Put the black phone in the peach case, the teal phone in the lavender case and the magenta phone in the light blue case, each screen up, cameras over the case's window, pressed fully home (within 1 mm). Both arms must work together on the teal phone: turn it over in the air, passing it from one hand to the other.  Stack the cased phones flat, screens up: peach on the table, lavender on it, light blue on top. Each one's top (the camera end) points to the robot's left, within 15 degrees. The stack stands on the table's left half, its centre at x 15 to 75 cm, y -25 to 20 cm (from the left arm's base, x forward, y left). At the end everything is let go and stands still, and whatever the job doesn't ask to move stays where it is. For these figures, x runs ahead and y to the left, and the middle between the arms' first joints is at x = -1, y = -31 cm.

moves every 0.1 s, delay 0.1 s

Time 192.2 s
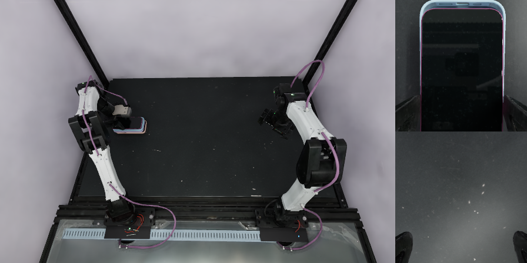C558 R579708379500598518582510443093 L406726402539592500499501400071

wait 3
L498510499498500502490
L496518497496501503490
L497523495495501503490
L499527494493501503490
L502526493493501502490
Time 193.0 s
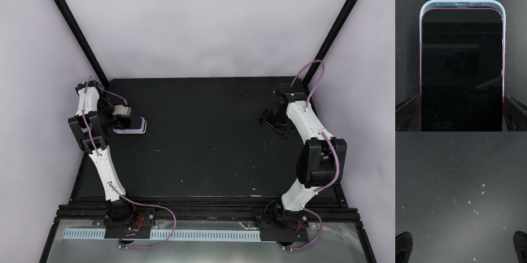C558 R579708379500598518582510443093 L406726402539592501499501400071

L504525493492501501490
L506525492492501500490
L509524492492501499490
L509525492492502499490
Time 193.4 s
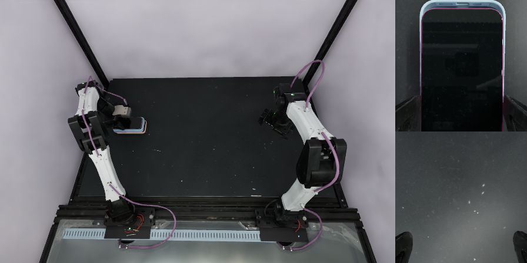C558 R579708379500598518582510443093 L406726402539592501499502400071

L512524492492502498490
L514524491491502498490
L514524491491502498490
L517523491491502497490
L520523491491502496490
L520523491491502496490
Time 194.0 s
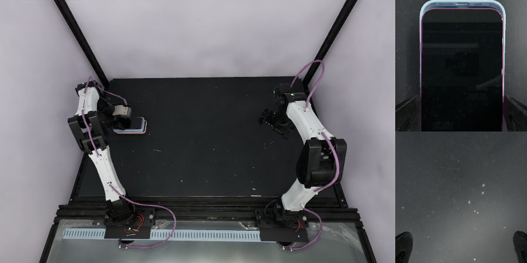C558 R579708379500598518582510443093 L407726402539592501499502400071

L519523491491502496490
L518523491491502497490
L517523492491502497490
L517523492491502497490
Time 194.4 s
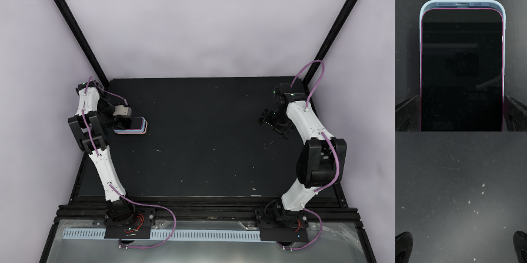C558 R579708379500598518582510443093 L407726401540592501498502400071

L517523492491502497490
L517522492491502497490
L517522492491502497490
L517523492491502497490
L518523492491502497490
L517523492491502497490
L517522492491502497490
L517523492491502497490
L513517494495501498490
L509512496500500500490
L505506498
L500500501
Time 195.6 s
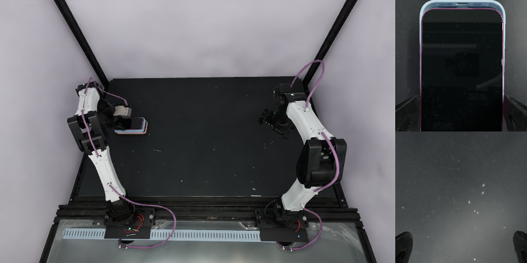C558 R579708379500598518582510443093 L407726401540592502498503400071

L499498503
L499495503
L499492503
L499489503
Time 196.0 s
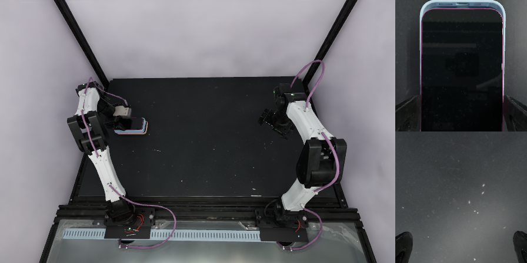C558 R579708379500598518582510443093 L408725401540592502499502400071

L500488503
L500489503
L500492502
L500494503
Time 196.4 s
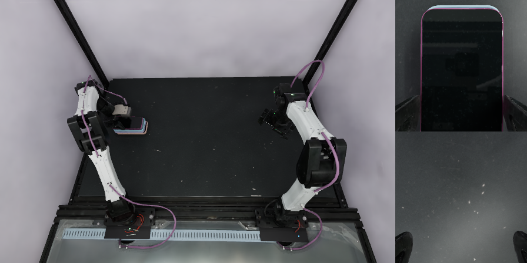C558 R579708379500598518582510443093 L408723401540592501499502400071

L500495503
L499495504
L499496504
L499496504
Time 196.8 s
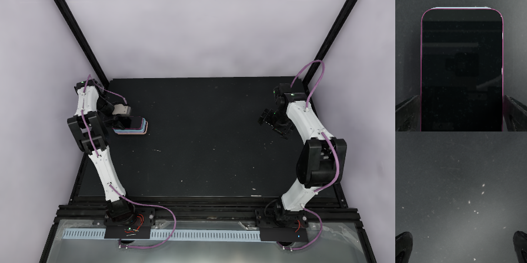C558 R579708379500598518582510443093 L408723401540592501498502400071

hold
hold
hold
hold
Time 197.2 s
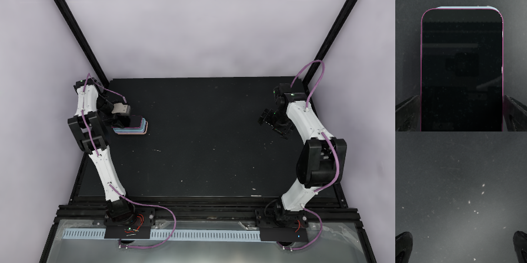C558 R579708379500598518582510443093 L407722401540592501498502400071

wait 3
L502503500
L503506499
L503506499
L503508498
L503507498
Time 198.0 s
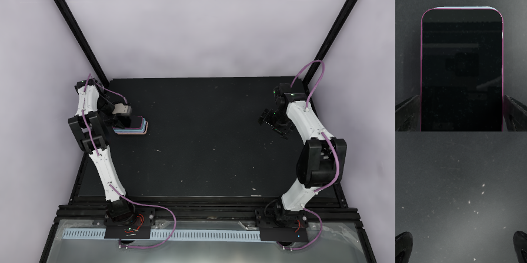C558 R579708379500598518582510443093 L408723401540592500498501400071

L502506498
L502503499
hold
L501498500
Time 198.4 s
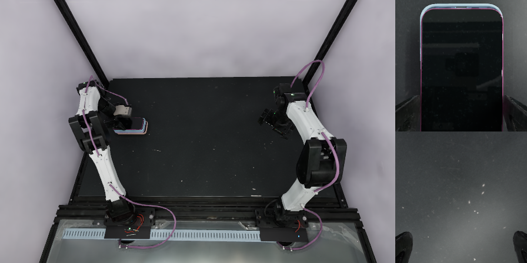C558 R579708379500598518582510443093 L408725401540592499498500400071

L502498499
L502498498
L502497498
L501496499
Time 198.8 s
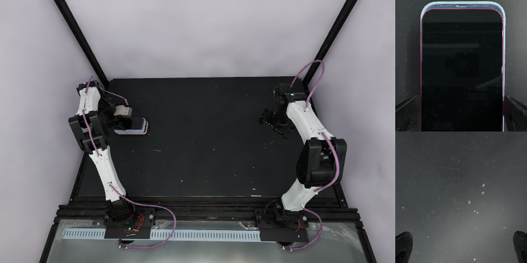C558 R579708379500598518582510443093 L408726401540592500498501400071

L501496499
L501497499
L501497499
L501497499
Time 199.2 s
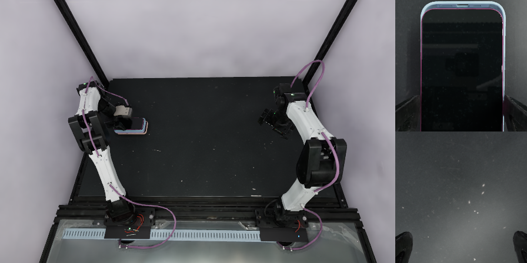C558 R579708379500598518582510443093 L408726401540592501498501400071

L501497499
L501497499
L501497499
L500497500
L500497500
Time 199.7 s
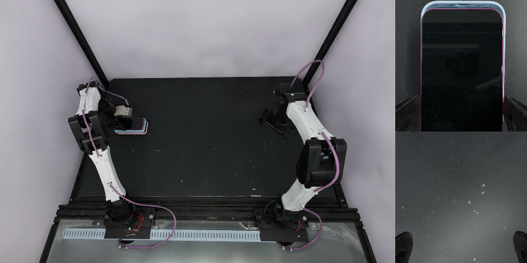C558 R579708379500598518582510443093 L409725401540592500498501400071

L500498500
L500498500
L500498500
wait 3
L499499501
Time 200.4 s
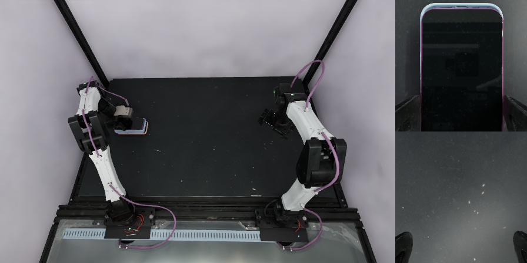C558 R579708379500598518582510443093 L409725400540592500498501400071

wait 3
L501499501500500498490
L504500501500500497490
L505500501500500496490
L505500502500500496490
L505500502500500496490
L504500502500500497490
L504501503501500497490
L503501503
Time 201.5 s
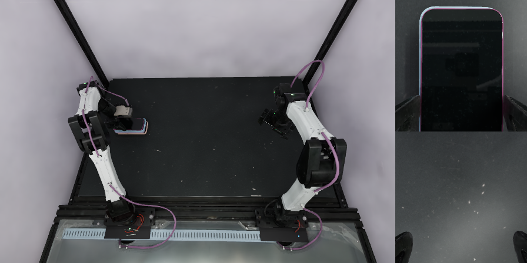C558 R579708379500598518582510443093 L409725400541591499498500400071

L503501503
L503501503
L502501503
L501502502
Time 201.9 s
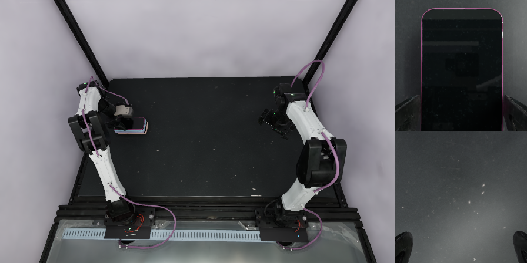C558 R579708379500598518582510443093 L410724400542591500499501400071

L500502502
L500503501
L499503501
L499504500
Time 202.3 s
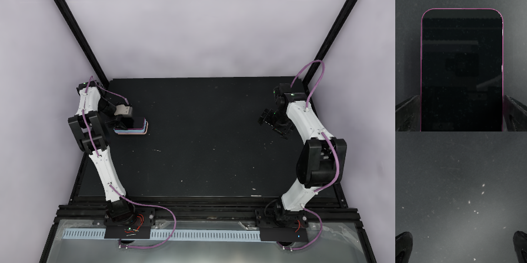C558 R579708379500598518582510443093 L410724401543590501499502400071

L499504500
L500504499
L500504499
L500504499
L500504499
L500504499
L500504499
L500504499
L500503499
L500502500
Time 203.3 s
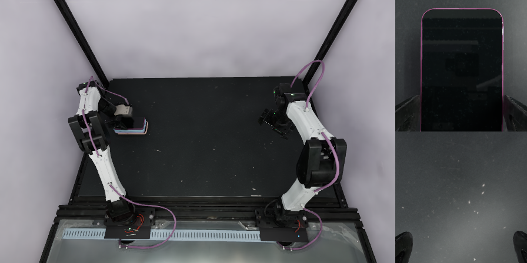C558 R579708379500598518582510443093 L410724401543590501499501400071

hold
hold
hold
hold
hold
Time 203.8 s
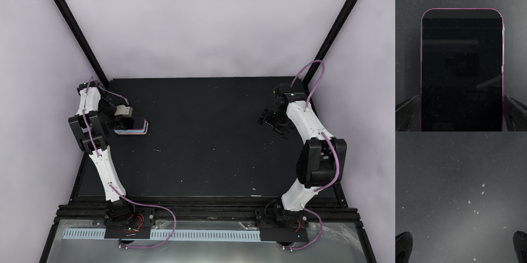C558 R579708379500598518582510443093 L410725401543590500499501400071

L500500500500500500516
L500500500500500500516
L500500500500500500515
hold
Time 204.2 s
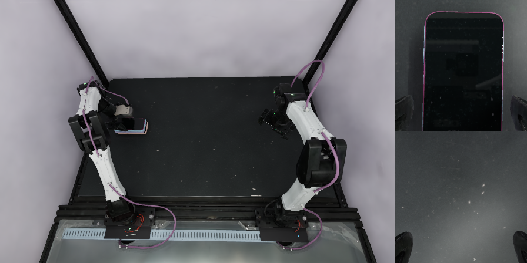C558 R579708379500598518582510443093 L410725401543590500499501400084

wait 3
L500493500
L499486500
L500481500
L500480499
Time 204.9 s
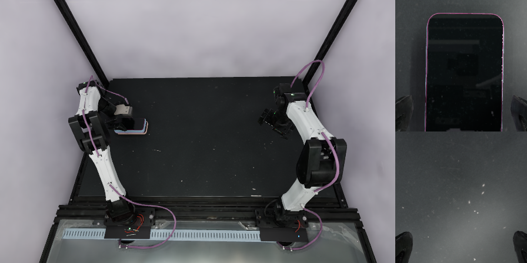C558 R579708379500598518582510443093 L410723401543590501499502400085

L501488496498500502500
L502495495497500504500
L502500495498500510500
L502501495498500516500
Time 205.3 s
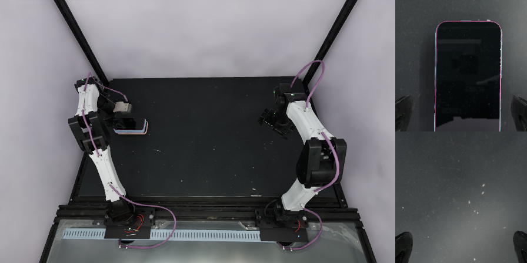C558 R579708379500598518582510443093 L411720402542591502498503400085

L499501495499498523500
L496495498502497528500
L492489501505496531500
L489487504506496532500
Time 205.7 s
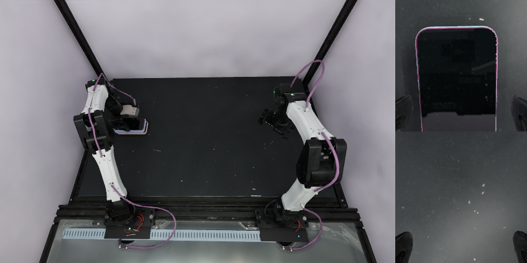C558 R579708379500598518582510443093 L415724400529596496494497400085

L487489504505495527460
L485492504504495523460
L484493502504494516460
L485491500504495512481
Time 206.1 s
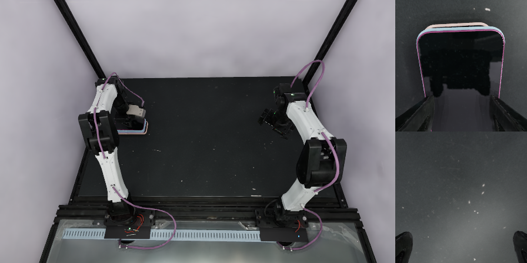C558 R579708379500598518582510443093 L415723401509600498494498400045

L487489500504495508486
L489486500504496507500
L490486501504497506500
L491486500504497506500
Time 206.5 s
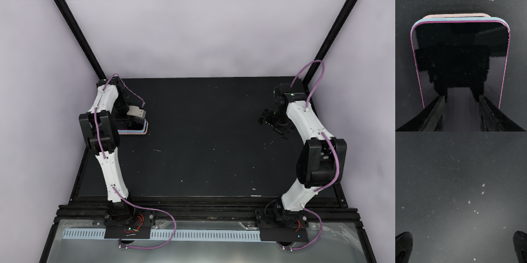C558 R579708379500598518582510443093 L414724400505600498495498400029

L492487501504497505500
L494491500503498503500
L497498500
L498504499
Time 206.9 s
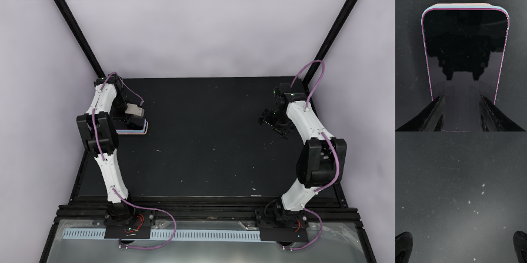C558 R579708379500598518582510443093 L412720401500600502497502400029

L499506499
L500504500
L500503500
L500503500
L500503500
L500503500
L501503500
L501503500
L501503500
L501503500
L501503500
L501503500
L501503500
L500502500
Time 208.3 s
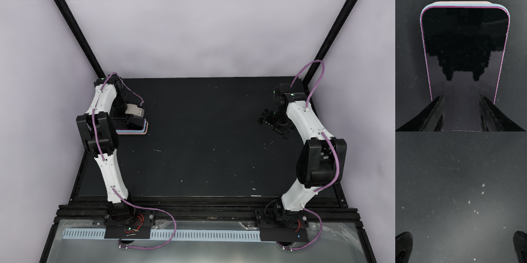C558 R579708379500598518582510443093 L412720401499600502498502400029

L501501500
hold
hold
hold
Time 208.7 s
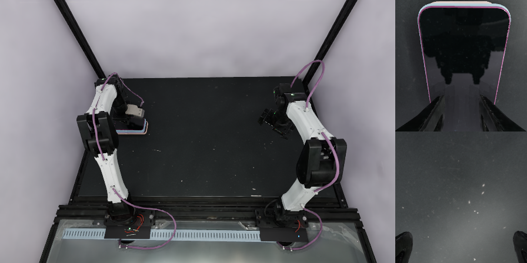C558 R579708379500598518582510443093 L412721401500600501498501400029

L499504500
L498510500
L499515500
L500519500
L500522500
L500523501
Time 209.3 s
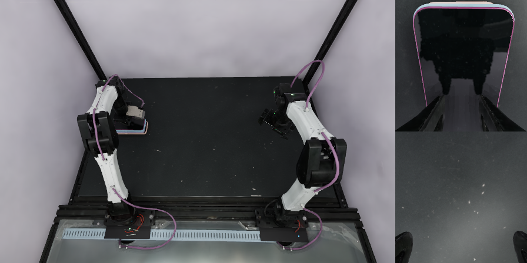C558 R579708379500598518582510443093 L412724400500600501498501400029

L500528497497500500500
L501532494495500500500
L501538490492500499500
L501540489492500499500
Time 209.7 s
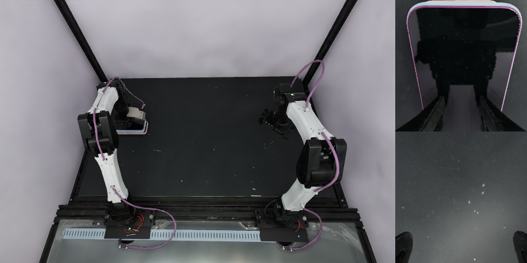C558 R579708379500598518582510443093 L412726400500600501498501400029

L501544487491500499500
L502544486491500499500
L502547484489500499500
L502550482488500499500
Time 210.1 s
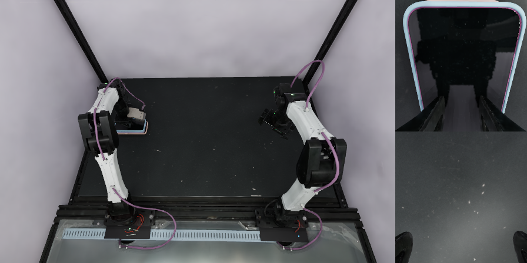C558 R579708379500598518582510443093 L412727401500600501498501400029

L502552481487500499500
L502554479486500498500
L502555478485500498500
L502555478485500498500
L503554478486500498500
L503554479486500498500
L503553479485500498500
L503553479485500498500
L503552479485500498500
L502551479486500498500
L502550480486500498500
L500500500500500500500
hold
L500501500
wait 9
L500497500
L500493500
L503481500
L506470500
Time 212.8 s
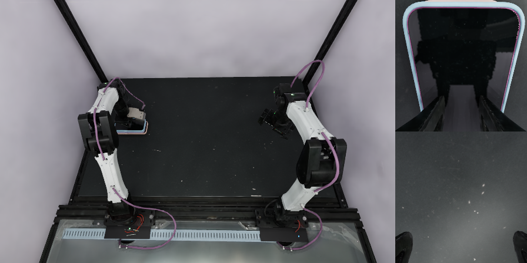C558 R579708379500598518582510443093 L412727400500600501498501400029

L510460499500500500540
L513456496499500500540
L515463493498500500540
L515470493498500500526
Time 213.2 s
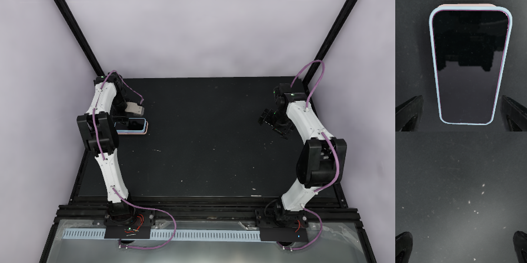C558 R579708379500598518582510443093 L413717402500600503497503400070

L510482492498500500521
L506489493498499500509
L504492495
L503492498
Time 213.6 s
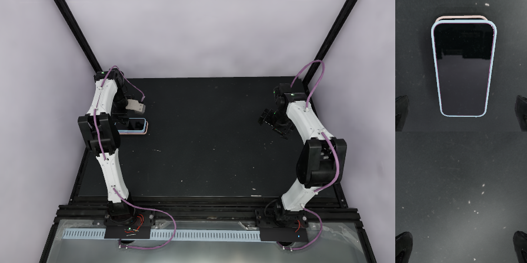C558 R579708379500598518582510443093 L415712401500600501497501400093

L503493499
L503492500
L503493501
L503494501
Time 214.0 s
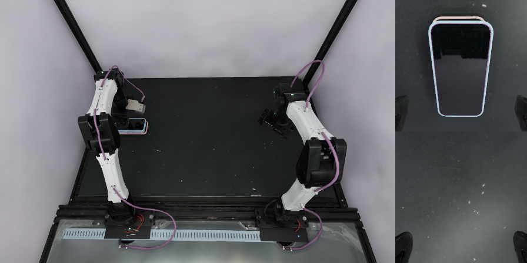C558 R579708379500598518582510443093 L415712400500600500497500400093

L501495501
L500497499
L499497499
L499497500
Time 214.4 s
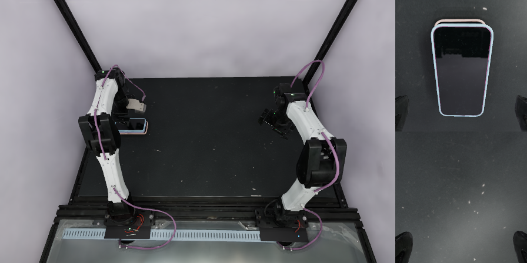C558 R579708379500598518582510443093 L416711400500600500498500400093

L499497500
L499497500
L499497500
L499497500
L499497500
L499498500
L499498500
L499498500
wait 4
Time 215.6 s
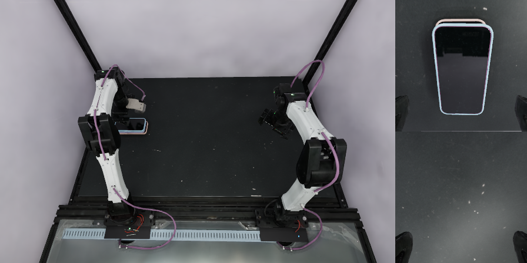C558 R579708379500598518582510443093 L416711400500600501498501400093

hold
hold
hold
hold
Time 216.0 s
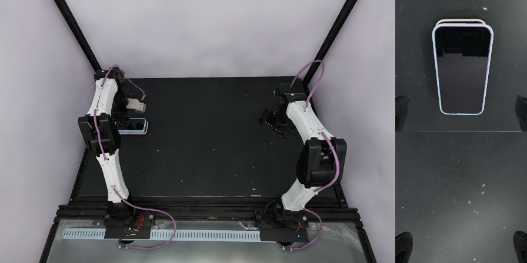C558 R579708379500598518582510443093 L416711400500600501498501400093

hold
hold
hold
hold
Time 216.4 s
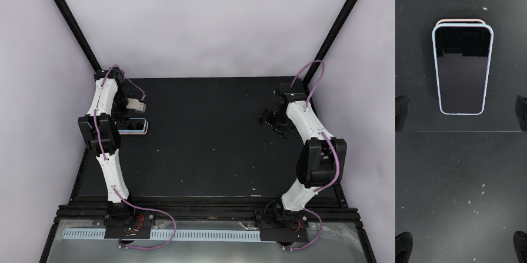C558 R579708379500598518582510443093 L416711400500600501498501400093

hold
hold
hold
hold
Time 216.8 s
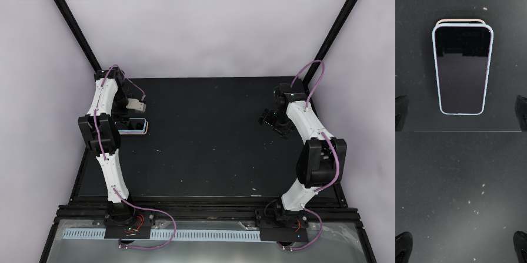C558 R579708379500598518582510443093 L416711400500600501498501400093

done
